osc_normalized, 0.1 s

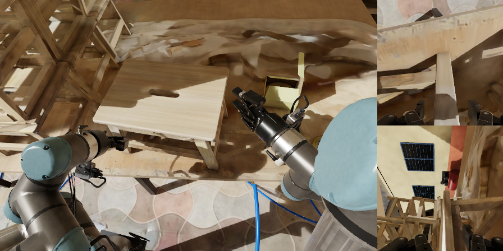R 492 5 255, 69 72 -3, 0 -4 -100, 50. L 345 377 171, 59 13 -80, 1 99 17, 65. Camera 77 -3 761, 50 21 -84, 22 -97 -11

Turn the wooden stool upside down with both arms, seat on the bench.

[0.000, 0.000, 0.000, 0.002, 0.001, 0.005, -0.15, 0.000, 0.000, 0.000, 0.000, 0.000, 0.000, -0.50]
